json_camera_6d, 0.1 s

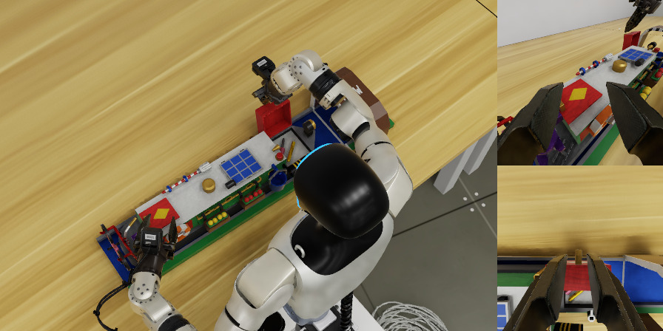R 40 -153 1681, -25 14 96, 80 -53 29, 22. L -178 111 1528, 12 -77 63, 99 11 -5, 45. Camera 1554, 0 -47 -88
{"right": {"position": [0.040, -0.153, 1.681], "rotation": [-0.545, -0.838, -0.020, 0.799, -0.526, 0.291], "gripper": 0.022}, "left": {"position": [-0.178, 0.111, 1.528], "rotation": [0.030, -0.628, -0.778, 0.993, 0.109, -0.050], "gripper": 0.045}}

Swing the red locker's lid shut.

{"right": {"position": [0.038, -0.154, 1.688], "rotation": [-0.532, -0.847, -0.013, 0.811, -0.514, 0.279], "gripper": 0.021}, "left": {"position": [-0.178, 0.111, 1.528], "rotation": [0.030, -0.629, -0.777, 0.993, 0.109, -0.050], "gripper": 0.045}}
